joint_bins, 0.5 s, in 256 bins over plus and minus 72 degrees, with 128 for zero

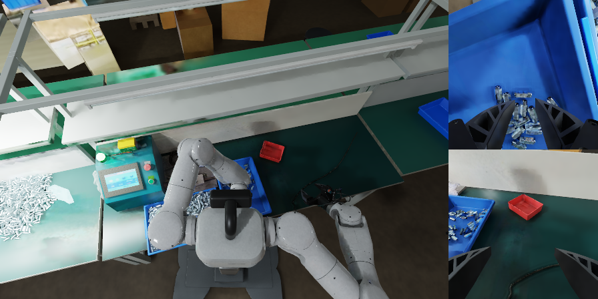R joints 5 50 -30 -121 51 8 34, 262 -407 221, 76 33 -56, 39 -92 -1, 80. L joints 164 104 -127 -100 -16 2 -33, 266 -46 59, 0 0 -100, 8 100 0, 35. Camera -166 8 1314, 52 2 -85, 1 -100 -1

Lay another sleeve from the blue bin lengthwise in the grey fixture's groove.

128 128 128 128 128 128 128 255 120 125 123 122 125 126 125 112
